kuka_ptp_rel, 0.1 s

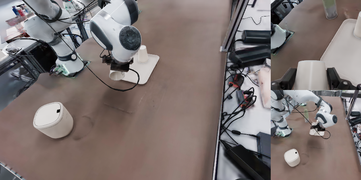R joints -30 23 16 -104 10 85 -133, 436 -46 184, -57 42 -71, 78 54 -30, 57. Camera 841 -537 651, -36 56 -75, 90 41 -12

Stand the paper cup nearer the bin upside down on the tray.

PTP_REL {A1 -0.28, A2 0.76, A3 0.57, A4 0.01, A5 1.54, A6 -0.51, A7 -0.22}
GRIP(56.7)
